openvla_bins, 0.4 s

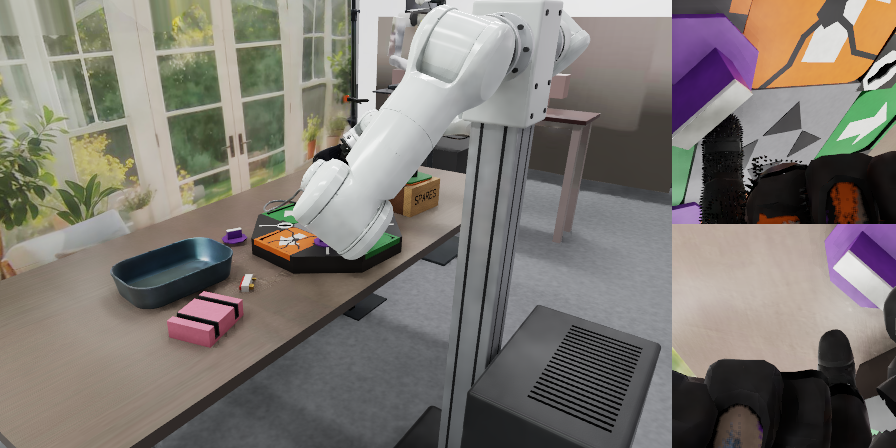R -28 -105 1538, 1 93 37, 100 -3 3, 28, tips -9 -136 194, 3 -159 189, 0 -131 118, 8 -123 102, 20 -127 101. L -16 27 1216, 0 92 38, -18 -38 91, 34, tips -34 139 191, -17 172 186, -19 132 96, -3 134 89, 8 132 78. Camera 550, 0 -92 -38

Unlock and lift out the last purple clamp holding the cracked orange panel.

128 128 128 128 128 128 90 128 128 128 128 128 128 128 128 128 128 128 128 128 128 128 128 129 128 127 128 128 0 139 137 124 135 115 121 128 128 128 128 128 128 128 128 128
